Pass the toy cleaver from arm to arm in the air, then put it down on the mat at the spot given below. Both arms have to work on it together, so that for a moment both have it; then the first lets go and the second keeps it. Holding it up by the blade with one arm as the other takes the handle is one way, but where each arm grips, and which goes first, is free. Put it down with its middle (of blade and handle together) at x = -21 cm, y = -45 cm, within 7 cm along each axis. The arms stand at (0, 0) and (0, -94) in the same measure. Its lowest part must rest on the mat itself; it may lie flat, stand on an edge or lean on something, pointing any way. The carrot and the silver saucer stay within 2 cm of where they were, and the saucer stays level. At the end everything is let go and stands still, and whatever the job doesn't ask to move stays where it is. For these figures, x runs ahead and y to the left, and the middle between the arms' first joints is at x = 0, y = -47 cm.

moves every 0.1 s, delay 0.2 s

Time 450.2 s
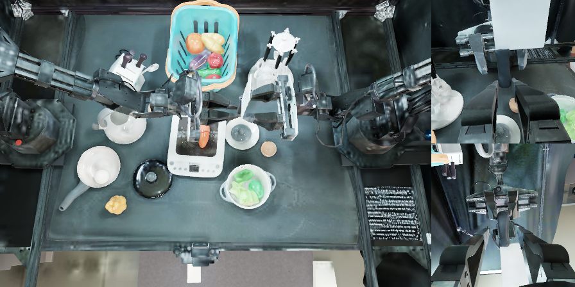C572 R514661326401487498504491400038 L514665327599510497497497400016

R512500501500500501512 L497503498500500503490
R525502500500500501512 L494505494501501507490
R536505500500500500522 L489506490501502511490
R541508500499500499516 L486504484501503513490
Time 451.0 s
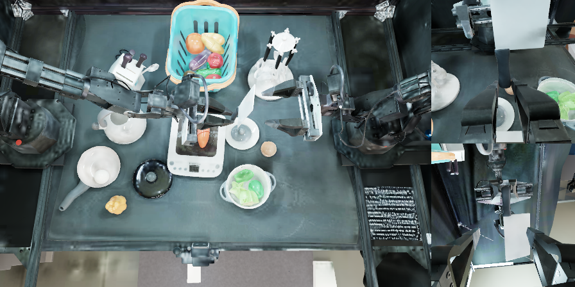C572 R529661326401485497505491401064 L510670323595529495495497400016

R521508501 L480505474503507519490
R512509501 L480505474503507520490
R506508501 L480505474503507520490
R502507501 L480505473503507520490
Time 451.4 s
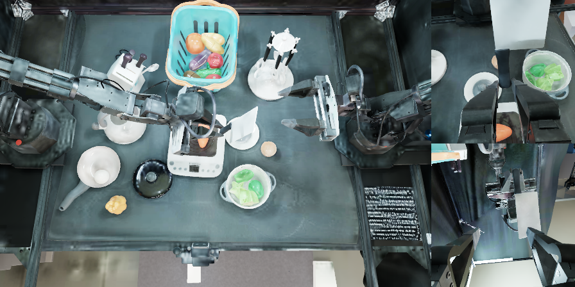C572 R537661326401484497505491400064 L503675315582556490489498401016

R501507501 L480507473503507520490
R501507501 L480507473504507520490
R501507500 L479509473504507521490
R500506500 L478513473504507521490
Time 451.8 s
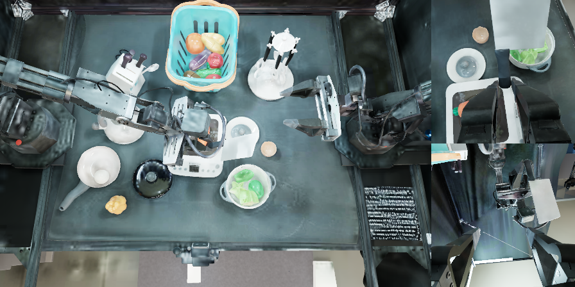C572 R537662326401484497505491400064 L498677307567573486482498402016

R500504500 L477512472505507521490
R500502500 L477512472505507521490
L476511472506507521490
L477512472506506521490
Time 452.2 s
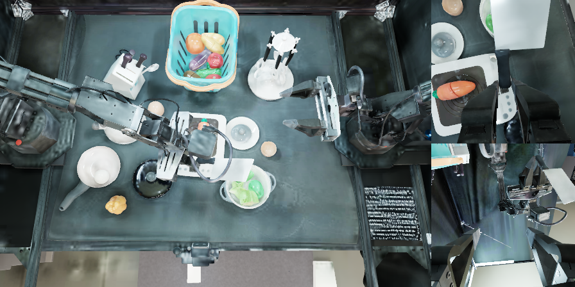C572 R538663326401486497504491401064 L491682299545588486475498403016

L476513472506506520490
L476515472507507520490
L476517472508507520490
L479525477507505517490
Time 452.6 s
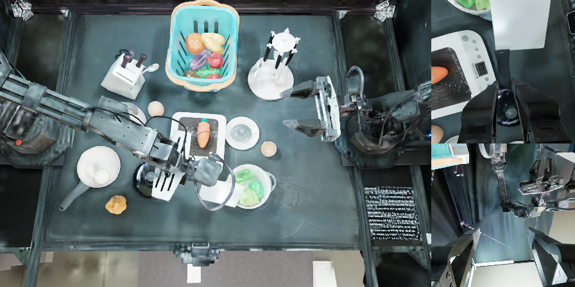C572 R538663326401486497504491401064 L482689289517598492469497405016

L482532481506504514490
L487529485505504510490
L492532489503503506490
L495534493502502503490
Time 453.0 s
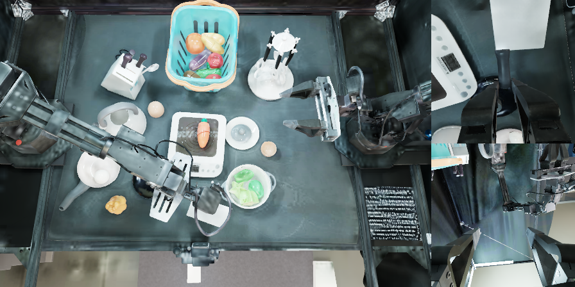C572 R538663326401486497504491401064 L477699283501600498465498407016

L496524496
L494520498
L495520498
L494518498
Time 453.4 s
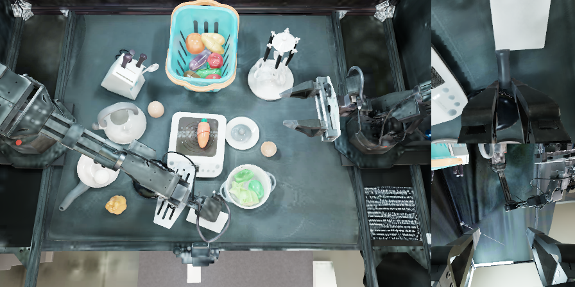C572 R538663326401486497504491401064 L477708282499600499464498407016

L495512498
L495508498
L494506498
L495504499501500501514
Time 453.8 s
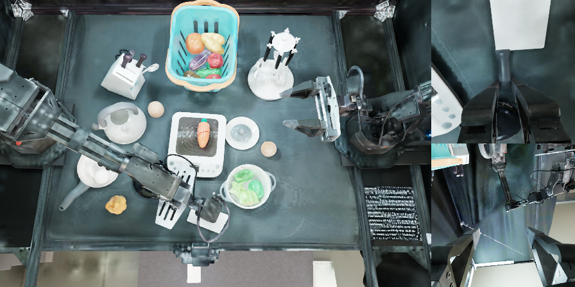C572 R538663326401486497504491401064 L477713282499600499464499407016

L494503499501500501513
L494503498501501501510
L494501499
L494501499
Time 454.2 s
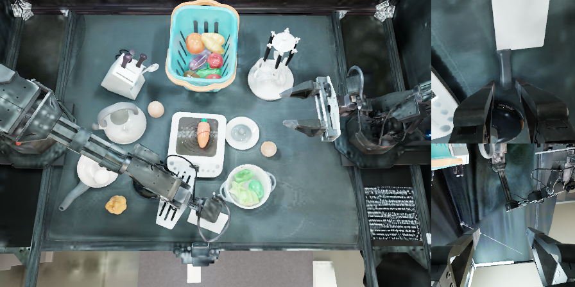C572 R538663326401486497504491401064 L478713282499600499464499407027

L495501498
L495487498
L495475498
L497475498
L503470499
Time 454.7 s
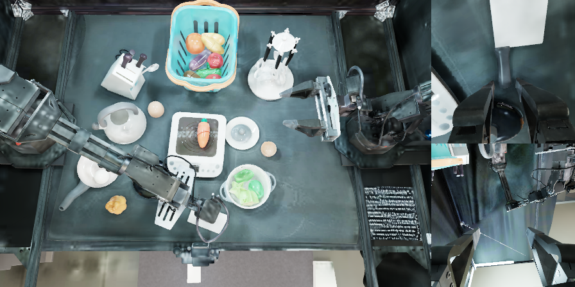C572 R538663326401486497504491401064 L475712282496600501463499407027

L505468498498499498500
L505468498498500497500
L505471498498500497500
L505474498498500497500
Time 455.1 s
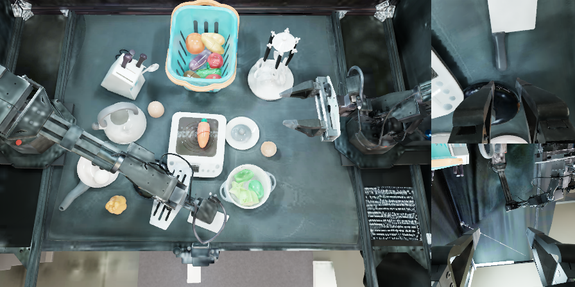C572 R538663326401486497504491401064 L474705282495600501463499407027

L505477499498500497500
L505479498498500497500
L505480499498500497500
L505480498498500497500
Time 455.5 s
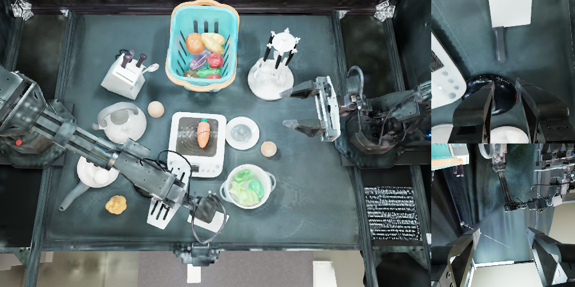C572 R538663326401486497504491401064 L474701282495600501463499407027

L505480499
L506482499499500497500
L505486498
L506488498
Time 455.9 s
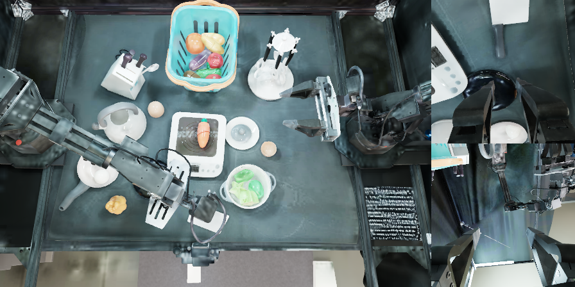C572 R538663326401486497504491401064 L474698282495600501463499407027

L506489499498499497500
L505490499
L505489499498500497500
L504492499
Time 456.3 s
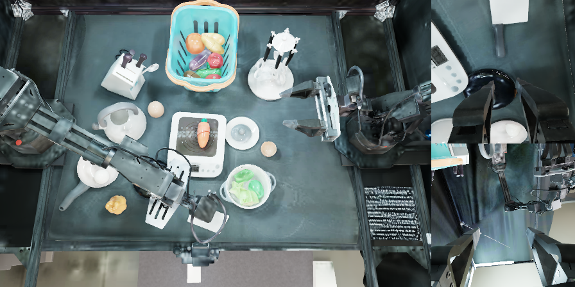C572 R538663326401486497504491401064 L474697282496600500463499407027

L503495499
L502497500
L502498500
hold
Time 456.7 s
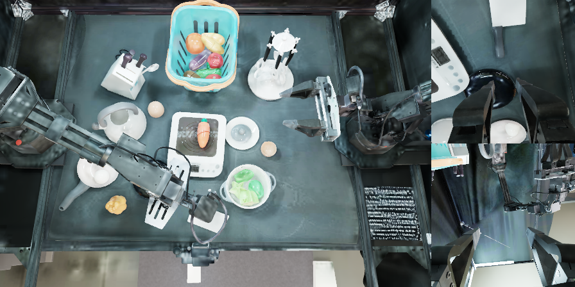C572 R538663326401486497504491401064 L475695281498600499463499407027

hold
hold
hold
hold
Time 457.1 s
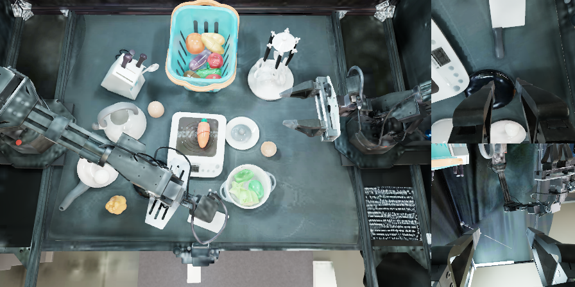C572 R538663326401486497504491401064 L475695281498600499463498407027

hold
hold
hold
hold
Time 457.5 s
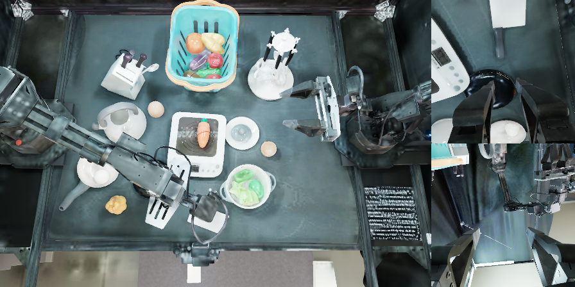C572 R538663326401486497504491401064 L475695281498600499463498407027

hold
hold
hold
hold
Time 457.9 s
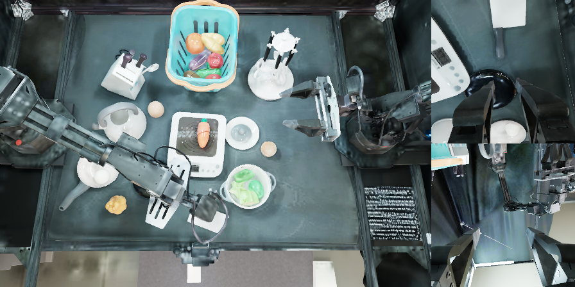C572 R538663326401486497504491401064 L475695281498600499463498407027

hold
hold
hold
hold
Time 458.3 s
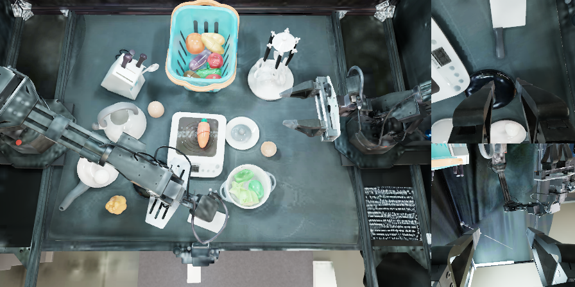C572 R538663326401486497504491401064 L475695281498600499463498407027

done
